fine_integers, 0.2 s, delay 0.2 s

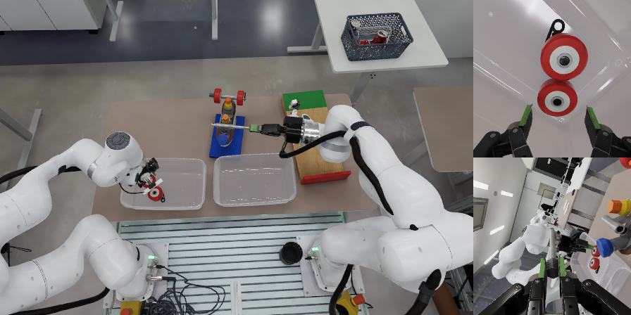R 379 -86 309, 16 99 1, 37 -6 -93, 17. L 306 353 62, 3 3 -100, -58 81 1, 69. Camera -146 5 1179, 43 -3 -90, -5 -100 1
37869,-8555,30917,-15706,-1775,-4314,1681,30616,35264,6248,-9531,29546,331,6945

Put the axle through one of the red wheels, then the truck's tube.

37873,-8548,30913,-15710,-1784,-4311,35,30678,35130,4075,-9525,29517,16,7009
